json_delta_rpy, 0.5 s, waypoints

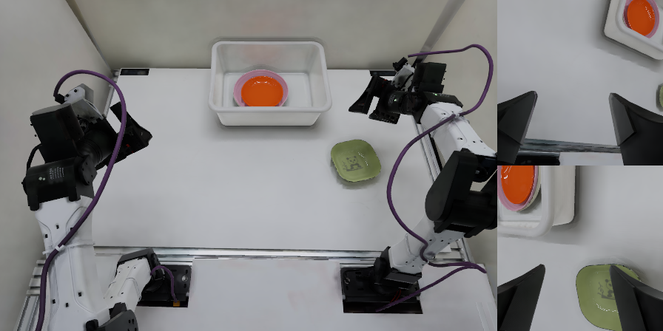R 459 -288 165, 65 39 -66, 5 -88 -47, 79. L 262 320 296, 81 -6 -59, 23 -88 41, 87. Camera -98 45 877, 46 1 -89, 1 -100 0

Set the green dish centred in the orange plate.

{"right": {"position": {"x": -76.0, "y": -76.4, "z": -79.8}, "rotation": {"roll": 1.3, "pitch": -5.6, "yaw": 6.8}, "grip": 0.91}, "left": {"position": {"x": -0.2, "y": -0.1, "z": -0.3}}}
